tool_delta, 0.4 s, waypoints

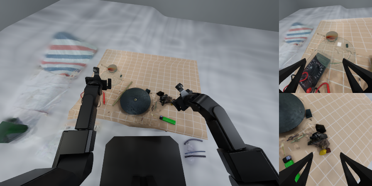R 232 516 260, -25 81 52, 78 -15 60, 75. L -253 500 396, -10 51 86, 99 16 2, 99. Base. Camera 592, 0 86 50, 100 0 0

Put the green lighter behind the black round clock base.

R470422475531483467484
